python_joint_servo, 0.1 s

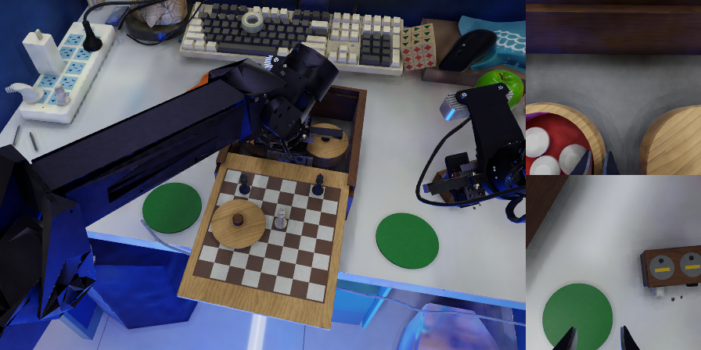R joints 6 98 77 -37 -9 -15, 434 -235 135, 48 20 -85, 39 -92 0, 25. L joints -36 145 133 -45 -18 -25, 536 -4 69, 58 -5 -82, -7 -100 1, 8. Camera 75 -28 605, 57 8 -82, 13 -99 0
right.servo_j([0.100, 1.712, 1.351, -0.645, -0.160, -0.265])
right.gripper.move(0.025)
left.servo_j([-0.627, 2.536, 2.315, -0.780, -0.316, -0.439])
left.gripper.move(0.008)

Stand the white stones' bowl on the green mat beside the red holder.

right.gripper.move(0.027)
left.servo_j([-0.627, 2.536, 2.337, -0.803, -0.315, -0.440])
left.gripper.move(0.000)
